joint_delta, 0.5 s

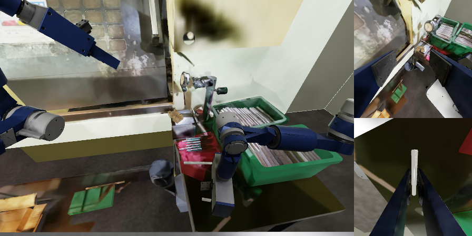R joints -17 82 7 -100 74 97 9, 327 -131 18, 0 -1 -100, 99 -17 0, 9. L joints -165 -95 105 -106 -43 127 -15, 558 198 424, 53 -47 -71, -67 -74 0, 59. Torso joints 403. Base. Head 0 41. Camera 115 -3 588, 75 0 -66, 0 -100 0

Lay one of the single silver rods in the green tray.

R523495521485526515499491 L500500500500500500500499 B500500500 E500500
